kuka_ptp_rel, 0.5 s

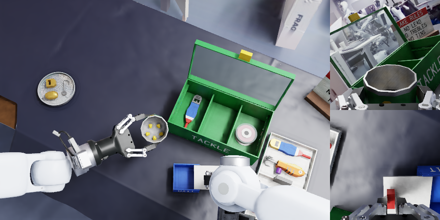R joints 38 57 -92 116 -34 17 -57, 411 -69 51, 24 9 -97, -36 93 -1, 12. L joints 20 -16 61 -112 -29 -21 -23, 462 132 115, 74 -64 -17, -65 -64 -40, 74. Camera 170 -13 1026, 35 15 -92, 38 -92 0

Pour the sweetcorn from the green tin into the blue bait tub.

R: GRIP(0.0)
L: PTP_REL {A1 -3.32, A2 -8.28, A3 -1.71, A4 6.27, A5 11.16, A6 3.13, A7 15.04}
L: GRIP(61.2)
